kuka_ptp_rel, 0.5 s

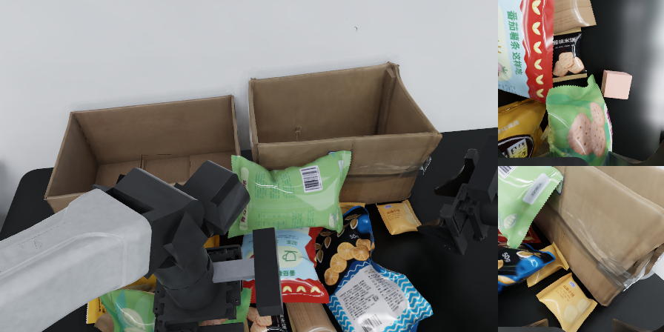R joints -1 86 30 20 -42 -40, 348 -217 57, 62 65 -44, 78 -59 22, 74. L joints -38 78 56 -61 4 53, 185 186 93, 5 -12 -99, -100 2 -5, 63. Camera -50 87 623, 69 -1 -73, -6 -100 -4

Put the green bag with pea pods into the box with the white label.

R: PTP_REL {A1 -1.11, A2 6.34, A3 8.01, A4 -11.37, A5 -9.60, A6 -15.13}
R: GRIP(73.6)
L: GRIP(57.8)
